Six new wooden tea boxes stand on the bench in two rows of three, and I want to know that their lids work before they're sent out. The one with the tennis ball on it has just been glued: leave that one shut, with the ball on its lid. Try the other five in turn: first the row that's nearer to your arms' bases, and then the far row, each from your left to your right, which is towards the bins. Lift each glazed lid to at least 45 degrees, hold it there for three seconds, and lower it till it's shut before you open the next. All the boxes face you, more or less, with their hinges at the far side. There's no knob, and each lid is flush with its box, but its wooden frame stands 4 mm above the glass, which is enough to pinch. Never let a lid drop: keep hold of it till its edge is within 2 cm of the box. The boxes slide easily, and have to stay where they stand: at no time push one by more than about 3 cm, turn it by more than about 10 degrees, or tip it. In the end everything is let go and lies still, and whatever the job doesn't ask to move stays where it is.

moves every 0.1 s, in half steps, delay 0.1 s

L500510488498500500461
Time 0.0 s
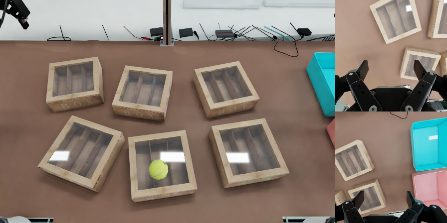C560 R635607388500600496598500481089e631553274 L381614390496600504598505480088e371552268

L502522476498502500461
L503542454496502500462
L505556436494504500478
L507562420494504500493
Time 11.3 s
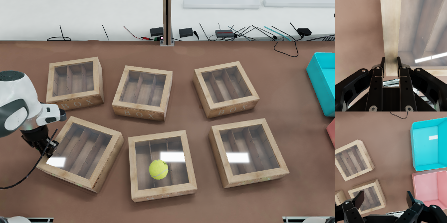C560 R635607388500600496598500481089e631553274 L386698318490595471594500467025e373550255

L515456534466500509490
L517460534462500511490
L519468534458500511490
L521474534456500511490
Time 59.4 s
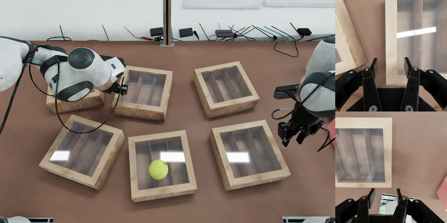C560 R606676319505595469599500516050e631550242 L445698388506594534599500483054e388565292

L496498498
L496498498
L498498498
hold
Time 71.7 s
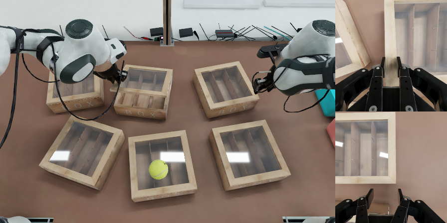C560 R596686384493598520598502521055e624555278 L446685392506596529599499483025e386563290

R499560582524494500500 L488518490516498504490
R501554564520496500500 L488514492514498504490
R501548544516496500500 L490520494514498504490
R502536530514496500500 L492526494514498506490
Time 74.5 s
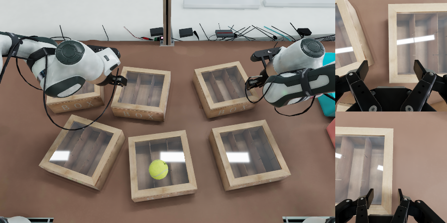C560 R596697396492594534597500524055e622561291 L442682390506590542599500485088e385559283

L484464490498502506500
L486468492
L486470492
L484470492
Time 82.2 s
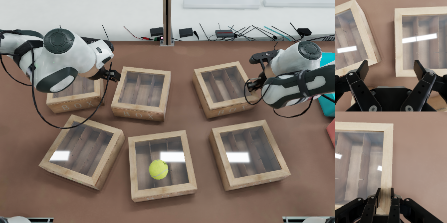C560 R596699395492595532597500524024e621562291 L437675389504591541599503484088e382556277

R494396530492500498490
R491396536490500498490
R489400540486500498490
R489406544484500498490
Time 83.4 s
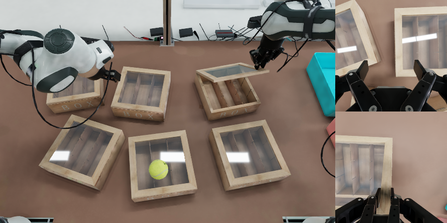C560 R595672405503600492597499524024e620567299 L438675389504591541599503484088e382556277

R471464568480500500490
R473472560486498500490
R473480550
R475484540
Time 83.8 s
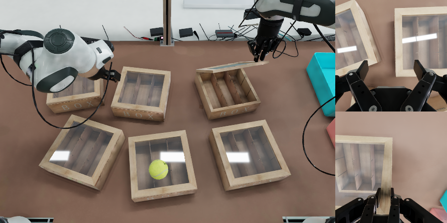C560 R594669410506598481597499523024e618576309 L438675389504591541599503484088e382556277

R476482530
R478480522
R478480518
R478480518
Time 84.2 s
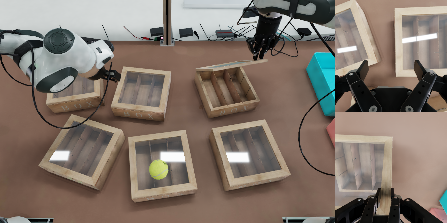C560 R594669411506598480597499523024e617579311 L438675389504591541599503484088e382556277

R478480518
R478480518
R478480518
R480480516
R482482512
R488486506
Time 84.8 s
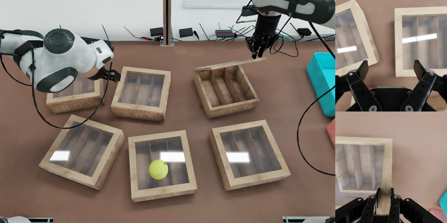C560 R592667413505598482597499524024e617580312 L438675389504591541599503484088e382556277

R494490502
R498494498
R502496496
R502498494
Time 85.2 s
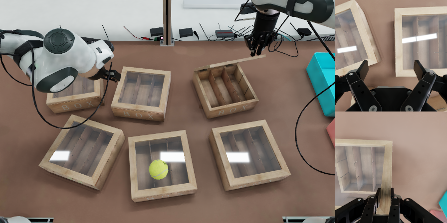C560 R591666414505598482597499525024e616581312 L438675389504591541599503484088e382556277

R502498494
R502498494
R502498494
R502498494
R500498496
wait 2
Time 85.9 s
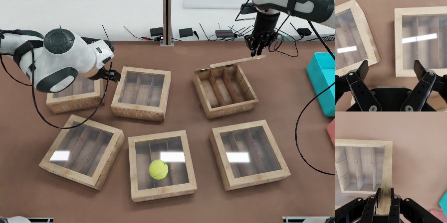C560 R591666414504598482597500525024e616581312 L438675389504591541599503484088e382556277

hold
hold
hold
hold
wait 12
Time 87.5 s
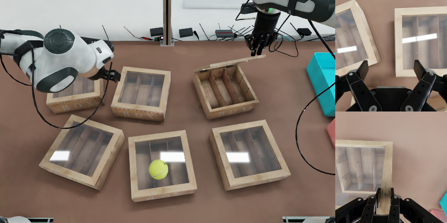C560 R591666413504598482597500525024e616580312 L438675389504591541599503484088e382556277

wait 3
R502502496504502500490
R504502492506502500490
R506508484512502502490
R508514476518502504490
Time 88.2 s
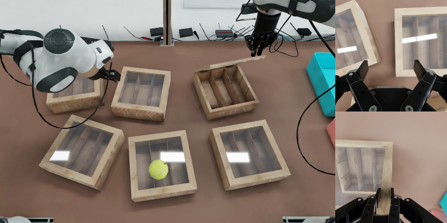C560 R591666413504599483597500525024e617577309 L438675389504591541599503484088e382556277

R511522468526502506490
R511530460530502506490
R513538456534500509490
R513544456534500509490
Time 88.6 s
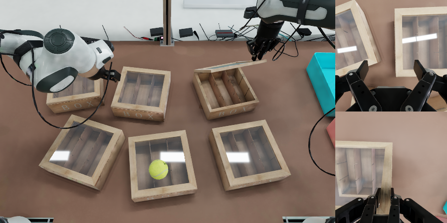C560 R593669409501600496597500524024e619568300 L438675389504591541599503484088e382556277

R511548458536500509490
R511552462534500509490
R509554468534500509490
R506554474532500509490
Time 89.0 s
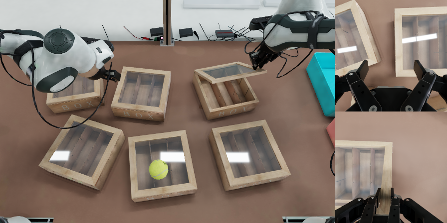C560 R594676403497599513597500524024e622561290 L438675389504591541599503484088e382556277

R506554480528500506490
R504552484526500506490
R502550490524500506490
R500548494524500506490
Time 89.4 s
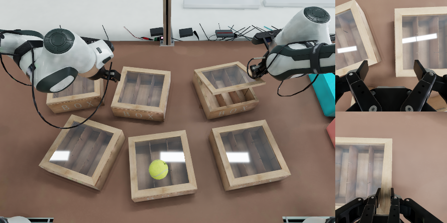C560 R595685399494596526597500524024e623558286 L438675389504591541599503484088e382556277

R500546498520500504490
R498546502518500504490
R498548504514500502490
R498554506512500502490
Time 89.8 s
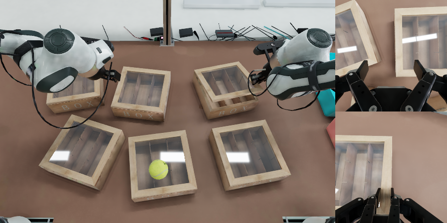C560 R596690396491593535597500524024e623559286 L438675389504591541599503484088e382556277

R496554508508500502490
R494554510506498500490
R494546514
R494540516
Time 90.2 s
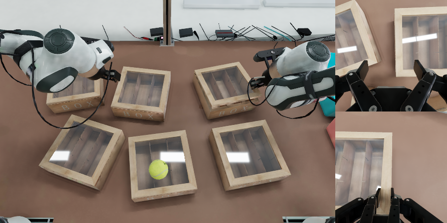C560 R596696395490592538597500524024e622560289 L438675389504591541599503484088e382556277

R494532516
R494526518
R492522518
R492518520
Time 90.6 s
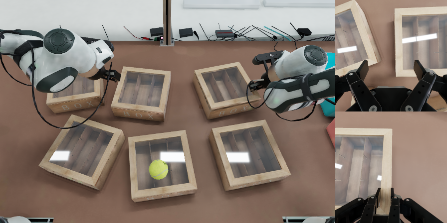C560 R597699394490592537597500524024e622561290 L437675389504591541599503484088e382556277

R492516520504498500531
R492514520504498500531
R492508520504498500531
R492504520504498500520
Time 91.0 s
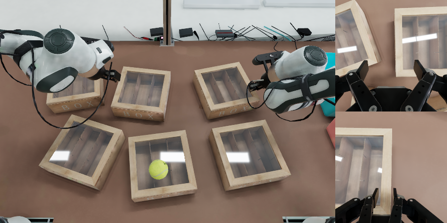C560 R597699395490592538597500523047e622561291 L438675389504591541599503484088e382556277

R492486518502498500507
R492470516
R496436516502498500534
R500406514502498500534
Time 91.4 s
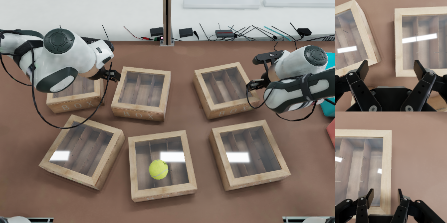C560 R597697396490592539597500523056e623560289 L438675389504591541599503484088e382556277

R514384508500498498532
R526374504498498498519
R530394500498498500506
R526418498
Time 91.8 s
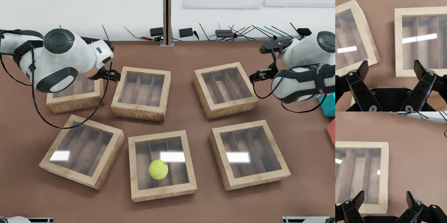C560 R601681397491591540597500523089e625556281 L438675389504591541599503484088e382556277

R512454498
R500482496
R492496496
R490500496
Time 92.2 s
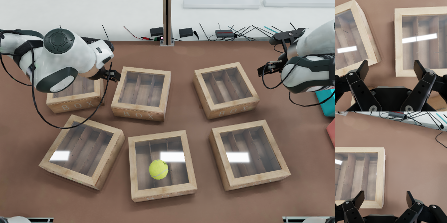C560 R604675397491591540597500523088e626554275 L438675389504591541599503484088e382556277

R490498498
R492498498
R494496500
R496496502
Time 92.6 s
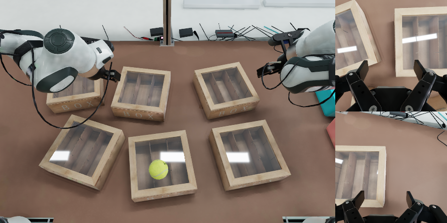C560 R603676396490592539597500524089e626554275 L438675389504591541599503484088e382556277

R498494504
R500494506
R500494506
R500496504
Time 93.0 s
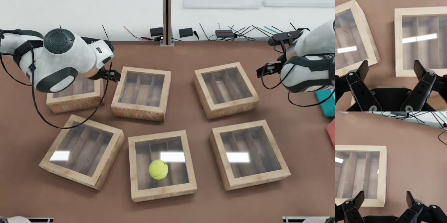C560 R602676397490592539597500524089e626554275 L438675389504591541599503484088e382556277

hold
hold
hold
hold
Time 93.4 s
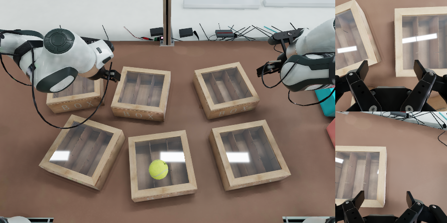C560 R602675397490592539597500524089e626554275 L437675389504591541599503484088e382556277

hold
hold
hold
hold
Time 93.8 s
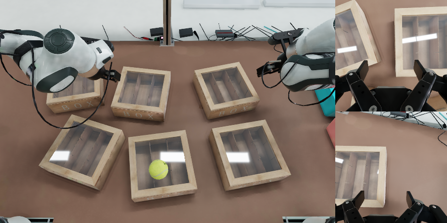C560 R602675397490592539597500524089e626554275 L437675389504591541599503484088e382556277

hold
hold
hold
hold
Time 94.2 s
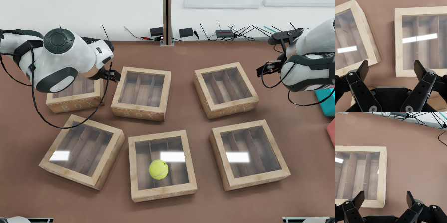C560 R602675397490592539597500524089e626554275 L437675389504591541599503484088e382556277

hold
hold
hold
hold
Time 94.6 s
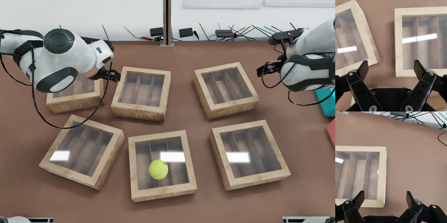C560 R602675397490592539597500524089e626554275 L437675389504591541599503484088e382556277

done
